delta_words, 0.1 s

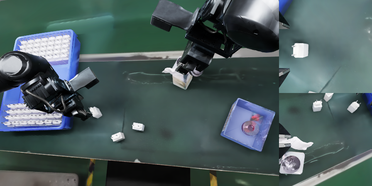R 29 468 209, -35 94 2, 39 13 91, 9. L -329 598 137, 1 100 2, 54 1 -84, 70. Camera 715, -19 94 29, 98 19 0

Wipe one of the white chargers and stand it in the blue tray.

R left 3 up 1 away 7 tipleft 1 close 9 L right 3 down 2 near 1 tipnear 1 cw 1 tipleft 1 close 1
